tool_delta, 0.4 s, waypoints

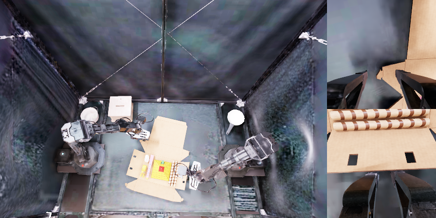R 179 1202 120, -29 95 9, 25 -2 97, 15. L -130 1222 356, 14 99 -2, 96 -14 -24, 46. Camera 1250, 2 90 43, 100 -2 0

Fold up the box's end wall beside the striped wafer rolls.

R557496483503504500501 L494496509501499500501
